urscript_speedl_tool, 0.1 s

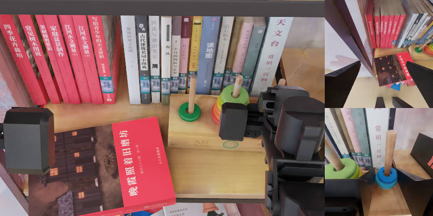R 192 567 420, 8 35 93, 100 1 -9, 34. L -199 381 256, 1 66 75, 100 2 -3, 86. Camera 650, 0 81 58, 100 0 0

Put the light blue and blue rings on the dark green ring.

speedl(in_tool([0.048, 0.000, -0.017, 0.00, 0.00, 0.00]), a=5) # right
rq_move(175) # right
speedl(in_tool([0.000, 0.000, 0.000, 0.00, 0.00, 0.00]), a=5) # left
rq_move(0) # left
